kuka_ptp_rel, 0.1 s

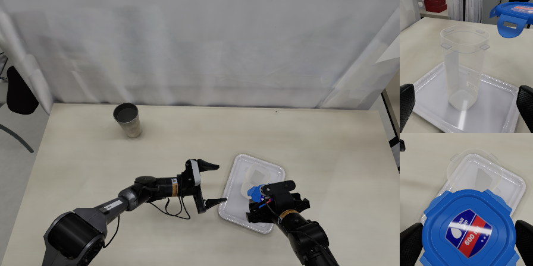R joints 17 60 -44 -6 41 7, 269 -229 219, 58 14 -80, 22 -97 0, 88. L joints -32 117 -64 67 -49 -41, 332 -94 164, 19 -94 -30, -98 -20 1, 99. Camera 64 -37 992, 47 0 -88, 1 -100 1

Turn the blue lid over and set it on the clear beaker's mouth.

R: PTP_REL {A1 -0.66, A2 2.24, A3 -1.55, A4 0.45, A5 -0.77, A6 -0.67}
R: GRIP(80.2)
L: GRIP(99.4)
